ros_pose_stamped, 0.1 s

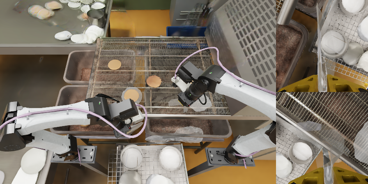R 218 -152 158, 18 14 -97, 64 -77 1, 8. L 90 115 138, 13 -24 -96, -88 -47 -1, 8. Camera -160 38 845, 52 3 -85, 2 -100 -2
right_pose: {position: {x: 0.2181, y: -0.1523, z: 0.1582}, orientation: {x: -0.934, y: -0.337, z: -0.109, w: 0.034}}
right_gripper: {position: 0.0081}
left_pose: {position: {x: 0.0902, y: 0.1151, z: 0.1379}, orientation: {x: 0.848, y: -0.512, z: 0.120, w: 0.069}}
left_gripper: {position: 0.0083}

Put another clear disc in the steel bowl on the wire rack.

right_pose: {position: {x: 0.1439, y: -0.1424, z: 0.1632}, orientation: {x: -0.907, y: -0.397, z: -0.127, w: 0.056}}
right_gripper: {position: 0.0009}
left_pose: {position: {x: 0.0545, y: 0.1270, z: 0.0758}, orientation: {x: 0.801, y: -0.582, z: 0.116, w: 0.081}}
left_gripper: {position: 0.0003}
